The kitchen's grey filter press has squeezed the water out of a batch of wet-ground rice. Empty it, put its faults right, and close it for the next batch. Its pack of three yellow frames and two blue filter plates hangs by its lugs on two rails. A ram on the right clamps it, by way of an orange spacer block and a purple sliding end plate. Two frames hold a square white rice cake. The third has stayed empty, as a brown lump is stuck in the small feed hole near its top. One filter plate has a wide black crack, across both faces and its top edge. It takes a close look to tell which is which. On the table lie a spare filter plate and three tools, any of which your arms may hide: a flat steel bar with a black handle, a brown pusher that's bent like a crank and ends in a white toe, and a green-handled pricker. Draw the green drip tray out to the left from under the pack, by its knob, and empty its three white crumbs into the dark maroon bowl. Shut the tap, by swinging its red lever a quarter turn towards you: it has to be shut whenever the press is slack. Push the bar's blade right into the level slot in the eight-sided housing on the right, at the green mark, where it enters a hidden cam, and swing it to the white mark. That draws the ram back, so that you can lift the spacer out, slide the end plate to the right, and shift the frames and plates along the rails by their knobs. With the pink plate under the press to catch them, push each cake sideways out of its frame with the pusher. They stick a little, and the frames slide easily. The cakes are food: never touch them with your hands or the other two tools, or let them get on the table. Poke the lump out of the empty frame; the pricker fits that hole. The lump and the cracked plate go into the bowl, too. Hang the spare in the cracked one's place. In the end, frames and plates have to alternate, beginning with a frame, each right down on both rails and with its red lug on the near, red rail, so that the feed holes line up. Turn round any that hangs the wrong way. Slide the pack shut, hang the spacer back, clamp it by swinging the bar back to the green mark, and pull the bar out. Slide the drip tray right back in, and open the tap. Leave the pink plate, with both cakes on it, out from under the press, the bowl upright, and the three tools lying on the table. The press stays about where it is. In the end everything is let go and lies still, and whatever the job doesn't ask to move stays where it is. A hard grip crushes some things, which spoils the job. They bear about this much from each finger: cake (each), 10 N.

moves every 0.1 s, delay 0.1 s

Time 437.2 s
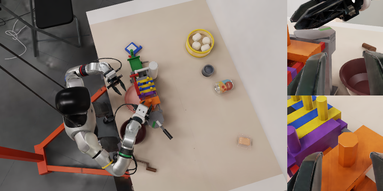C572 R505807339544536582588501452035e470797258 L472803351560494420420500440027e400820385

R500497500
R500499500
hold
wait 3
R503504504
R505508508
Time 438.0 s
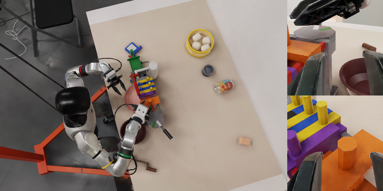C572 R505806340544535583588502453035e470798259 L472803351560494420420500440027e400820385

R508513513
R510514515
R508512513
R507509509
R504505505
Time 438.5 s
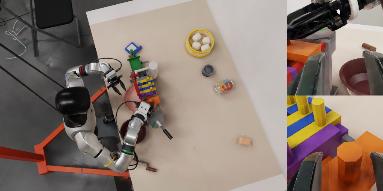C572 R508811344544535583588503452035e472801263 L472803351560494420420500440027e400820385

R502501504
R500499502499499499464
R499499502499499499464
R499500502499499499479
R499500502499499499485
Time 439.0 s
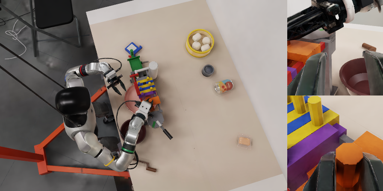C572 R509812345544535582588502452016e472801264 L472803351560494420420500440027e400820385

R499500501500499500485
R500500501500499500485
hold
hold
hold
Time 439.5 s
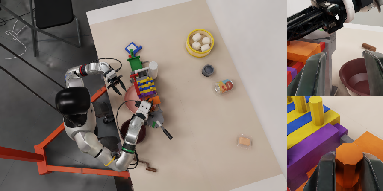C572 R509812345544535583588501453016e473800264 L472803351560494420420500440027e400820385

hold
R500492501
R500483501
R500466499
R500451497
R501454479505499500490
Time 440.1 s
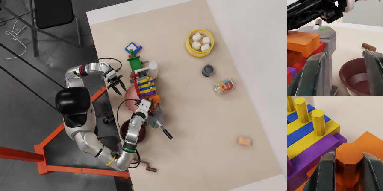C572 R509802345544536583589500454016e472797262 L472803351560494420420500440027e400820385

R502466460507499500490
R504474444509499498490
R501471444512496496490
R508467442512499494490
R514466441511503493490
